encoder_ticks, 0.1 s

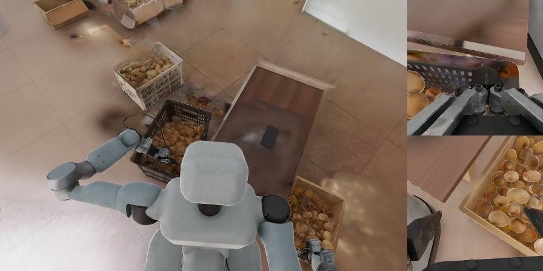R joints -165 85 82 117 33 11 -48, -35 -442 345, 57 12 -81, 19 -98 -2, 101. L joints 18 -13 42 -99 -37 -11 63, 317 185 344, -13 -78 -61, -99 16 0, 0. Camera -171 17 1520, 50 2 -86, 7 -100 1
176,3012,2983,3379,2429,2168,1502,101,2257,1899,2525,923,1622,1921,2769,0

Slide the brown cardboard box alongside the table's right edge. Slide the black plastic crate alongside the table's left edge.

176,3013,2984,3378,2430,2170,1503,101,2257,1900,2525,923,1622,1921,2769,0
